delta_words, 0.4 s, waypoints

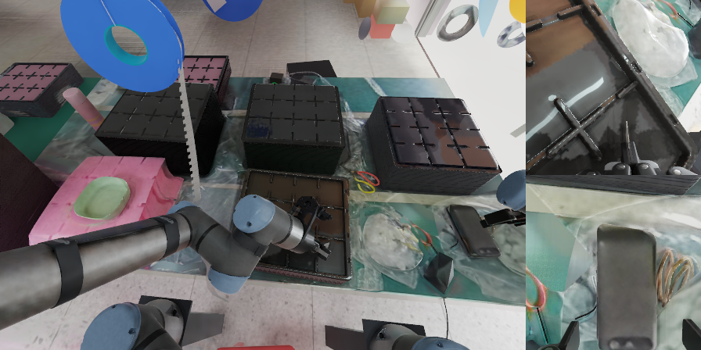R 647 631 220, 0 100 8, 100 0 3, 87. L 142 646 159, 59 81 -3, 58 -46 -67, 2. Camera 750, -4 84 54, 100 4 0

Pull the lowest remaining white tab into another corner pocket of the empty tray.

R right 0 tipaway 0 open 1 L right 16 down 10 near 21 tipnear 1 cw 1 close 2
